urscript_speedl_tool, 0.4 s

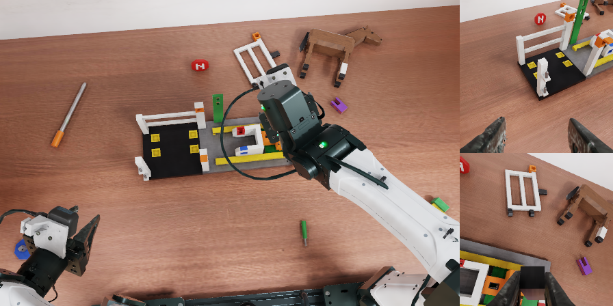R 119 686 351, 0 65 76, 91 -32 27, 16. L -255 692 119, 33 45 83, 93 0 -37, 40. Camera 910, 1 94 33, 100 -1 0

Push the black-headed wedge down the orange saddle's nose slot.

speedl(in_tool([-0.074, -0.048, 0.056, 0.11, 0.38, 0.52]), a=5) # right
rq_move(255) # right
speedl(in_tool([0.000, 0.000, 0.000, 0.00, 0.00, 0.00]), a=5) # left
rq_move(149) # left
